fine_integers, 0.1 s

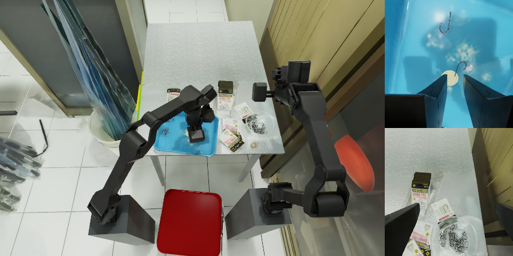R 352 -316 281, 75 -3 -66, -3 -100 0, 86. L 329 -27 55, 4 -1 -100, -99 -13 -4, 17. Camera -161 8 912, 50 -3 -87, -5 -100 1
35206,-31580,28116,28499,-445,12847,8598,32881,-2678,5545,-23430,20628,-647,1707

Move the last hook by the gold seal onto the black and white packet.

35204,-31581,28117,28479,-472,12856,8600,31587,-3419,3539,-20818,23344,51,2124
